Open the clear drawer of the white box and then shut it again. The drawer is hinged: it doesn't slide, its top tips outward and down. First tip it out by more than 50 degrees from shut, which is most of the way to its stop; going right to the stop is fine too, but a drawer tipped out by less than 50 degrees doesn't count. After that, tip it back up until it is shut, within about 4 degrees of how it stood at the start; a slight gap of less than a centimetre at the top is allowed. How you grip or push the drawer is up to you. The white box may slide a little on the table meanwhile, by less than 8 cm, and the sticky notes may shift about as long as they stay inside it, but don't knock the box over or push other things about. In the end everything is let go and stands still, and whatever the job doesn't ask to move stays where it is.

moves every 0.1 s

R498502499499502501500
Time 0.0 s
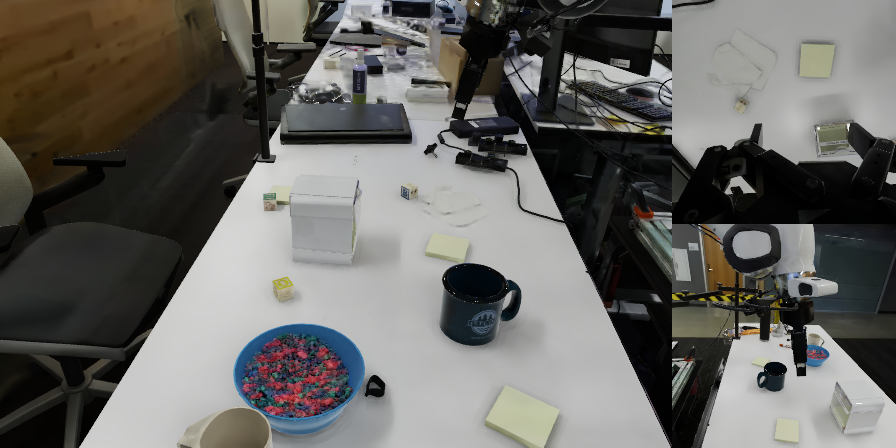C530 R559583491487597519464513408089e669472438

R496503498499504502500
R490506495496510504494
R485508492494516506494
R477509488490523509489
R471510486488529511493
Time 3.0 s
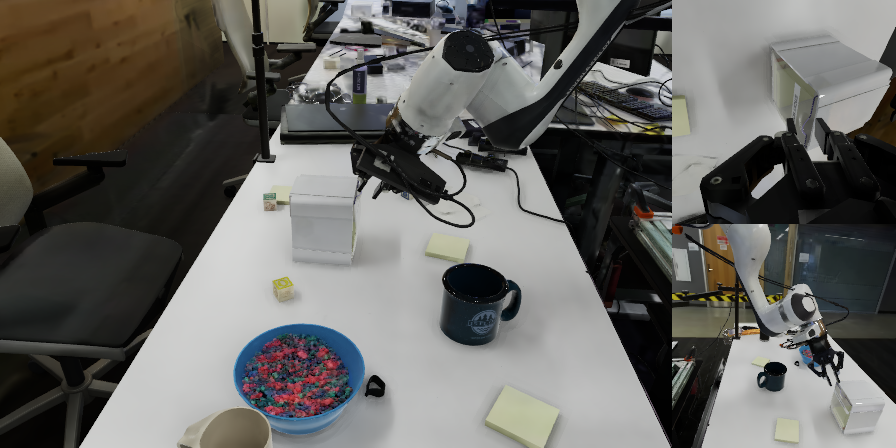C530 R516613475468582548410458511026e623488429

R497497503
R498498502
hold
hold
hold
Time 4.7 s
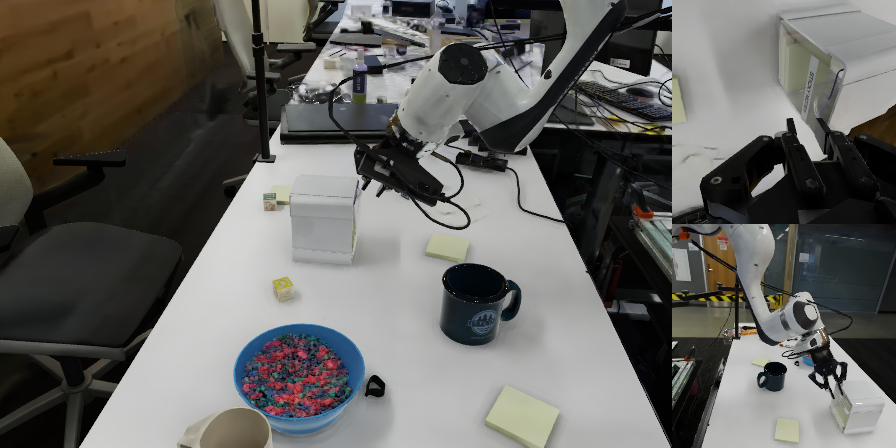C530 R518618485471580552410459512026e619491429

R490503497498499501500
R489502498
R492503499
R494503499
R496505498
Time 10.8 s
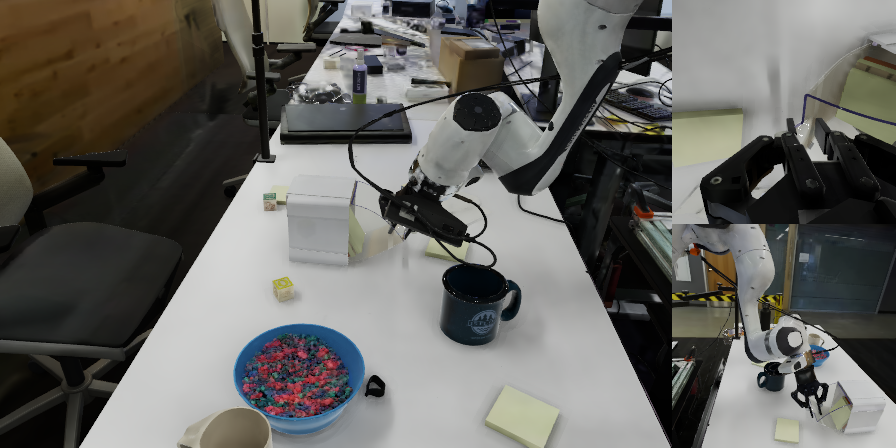C530 R532640482477585547407467515026e611501420

R498491498
R500493497
R501496498
R502498499
R503498499
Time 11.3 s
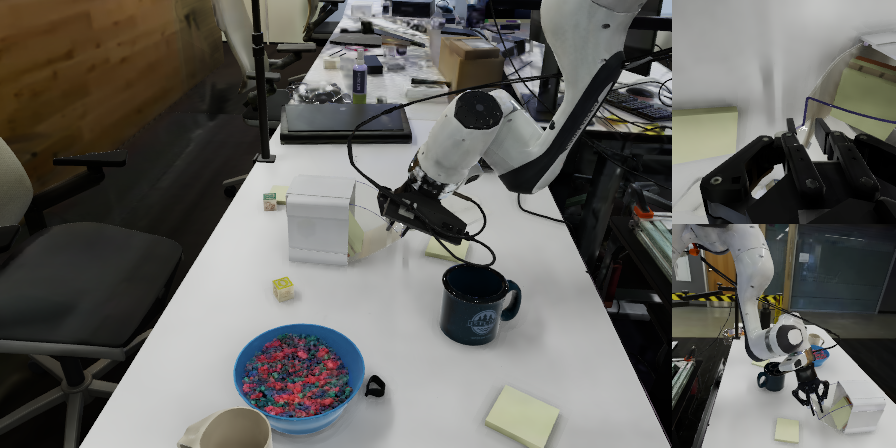C530 R531638481476585547407466514026e612500418

R503498499
R502498499
R501498499
R501499500
hold
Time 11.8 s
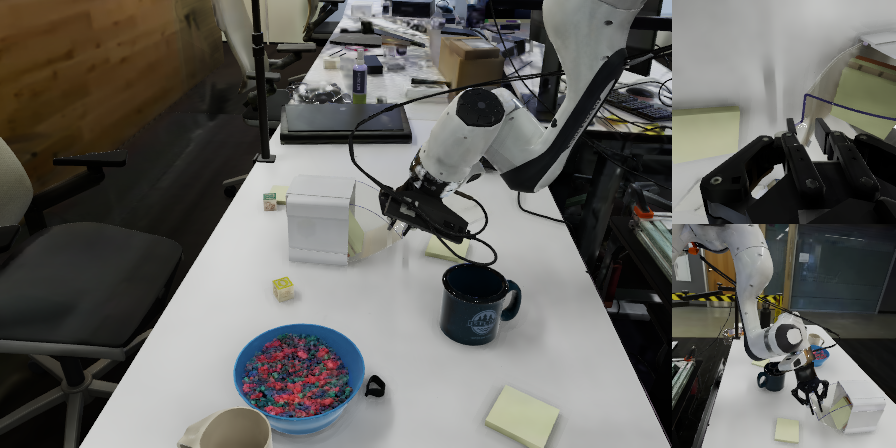C530 R532638481476585547407466515026e612500419

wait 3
R499500501
R497499501
R497495501
R497492502
R493486503500500501500
R491482504
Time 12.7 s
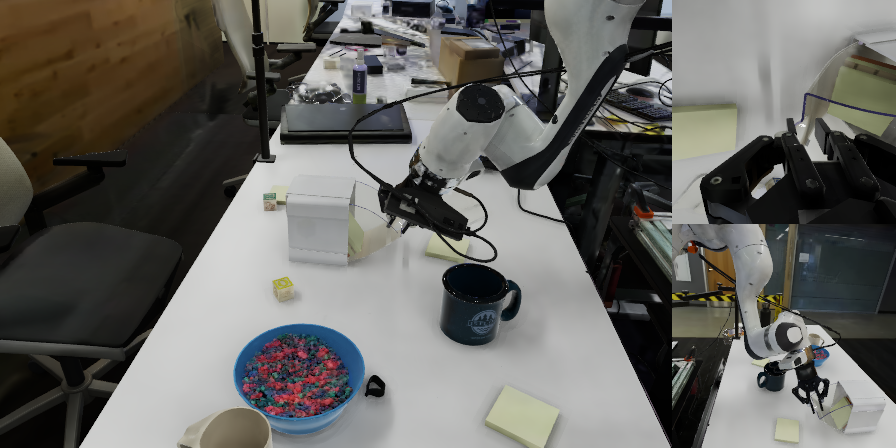C530 R531636481475585546407465515026e613498419

R486479503501500502500
R483478502
R479480501502500502500
R476482501503500502500
R474486502503500502500
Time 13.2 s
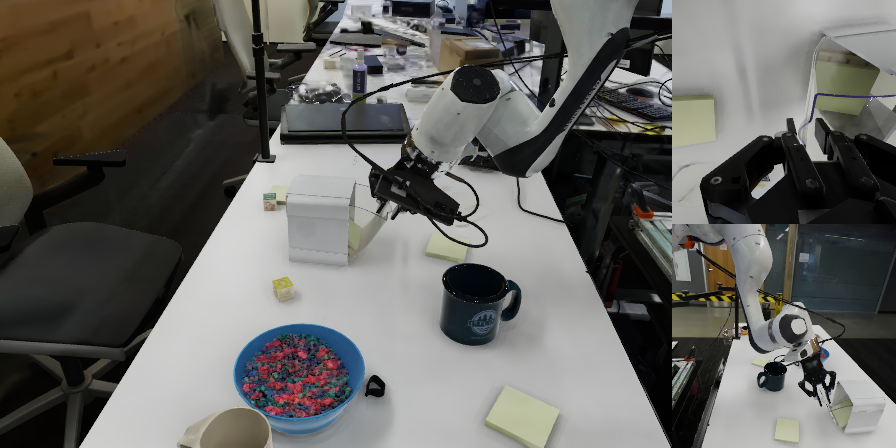C530 R525628481472584547409462514026e616495421

R473489503503501501500
R474492503503501501500
R475493503
R479494502502500501500
R483494501
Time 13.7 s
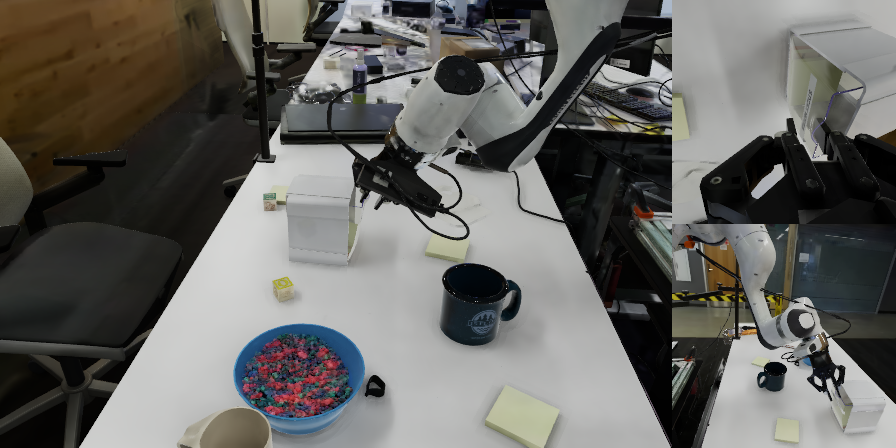C530 R517623482470582549409459512026e616495422

R488493501
R491492500
R494490500
R497487499
R502484499
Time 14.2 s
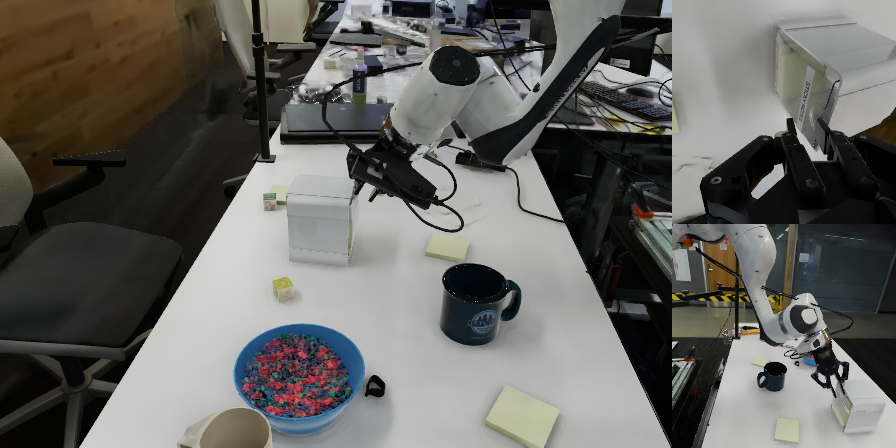C530 R515619483469581550410459512026e617494423

R506482498
R509477492499501499523
R512473485499501498523
R516468479498500498540
R519465474498500498540
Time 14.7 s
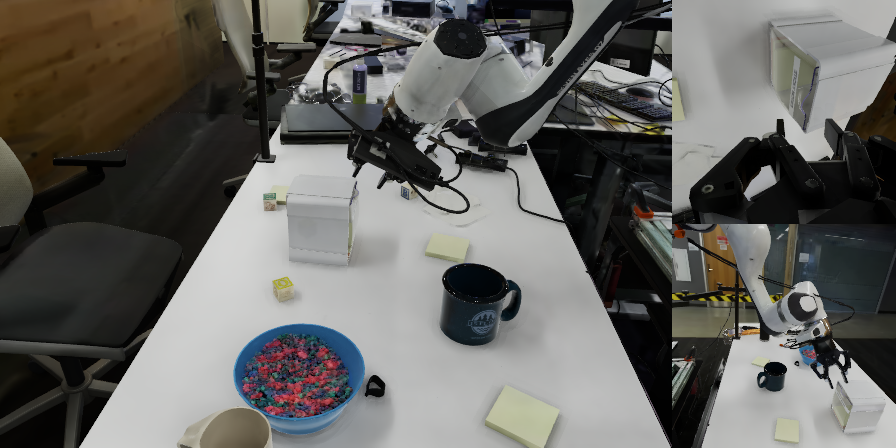C530 R517609480470582549410459513051e624488426

R519469476498500498540
R518475481498500498533
R514485489499500498525
R510493495500500498516
R506498498501500499507
